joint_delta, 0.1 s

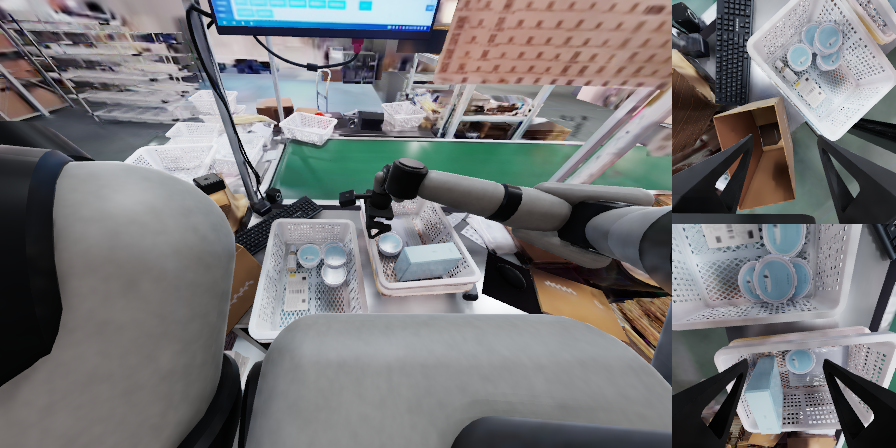R joints -50 39 -60 -125 -22 71 -78, 457 -52 263, 5 11 -99, 100 -3 5, 89. L joints -46 123 -51 -140 61 31 -34, 340 337 341, 28 -25 -93, -65 -76 2, 77. Torso joints 709. Base. Camera 64 62 677, 69 -1 -73, 0 -100 2

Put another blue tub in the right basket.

R452372435585479550479501 L498536474551511483484501 B500500500
